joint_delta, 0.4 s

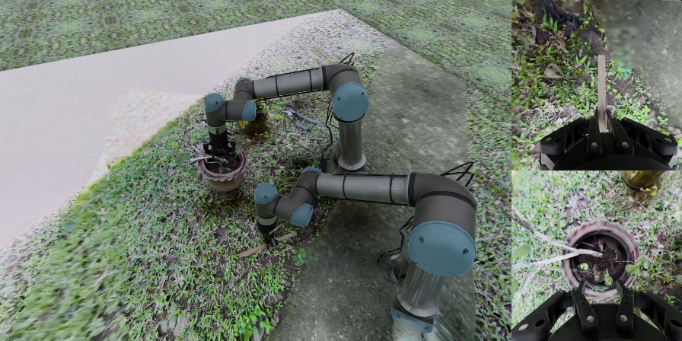R joints 75 -72 85 -103 -90 -100, 629 -332 232, 0 1 -100, -100 8 0, 67. L joints 48 -73 103 -113 -85 -53, 501 72 118, -3 15 -99, -19 97 15, 17. Camera 645 492 1130, -13 -62 -78, -98 21 0

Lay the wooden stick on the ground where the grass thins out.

R500500500500500500501 L534436574495512523483
